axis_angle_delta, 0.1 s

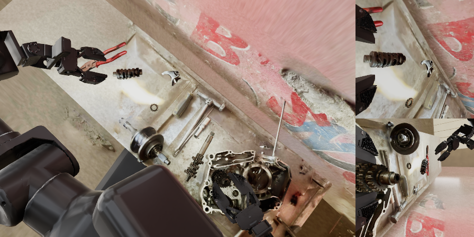R 207 -125 141, 37 86 -34, 92 -39 1, 47. L 302 446 102, 48 -57 -66, -77 -64 -1, 54. Camera 179 36 1007, 13 9 -99, 56 -83 0

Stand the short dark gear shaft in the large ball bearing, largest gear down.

right position: -0.1 0.0 -0.4; gripper: 0.0
left position: 0.0 0.0 0.0; gripper: 5.4
